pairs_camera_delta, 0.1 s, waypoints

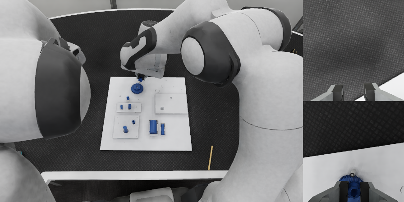R -50 -116 941, -18 61 77, 97 25 3, 14. L -329 -78 788, 0 52 86, 47 -76 46, 24. Camera 809, 0 -51 -86

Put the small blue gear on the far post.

R: position x=-3 y=-3 z=+12 rotation rx=+0.7 ry=-1.1 rz=+0.4 grip=-14 | L: position x=+0 y=+0 z=+0 rotation rx=+0.1 ry=+0.2 rz=+0.2 grip=+1
